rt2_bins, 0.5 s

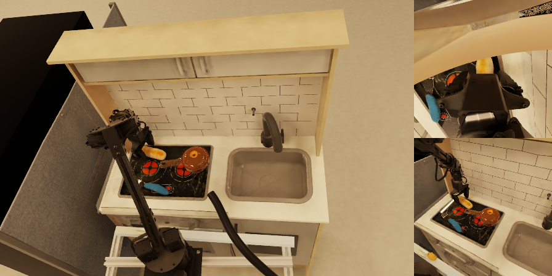R 347 167 33, -2 -2 -100, 96 -26 -2, 50. Camera -202 -249 856, 57 21 -79, 12 -98 -18

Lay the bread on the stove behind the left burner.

0 125 129 156 129 127 128 29
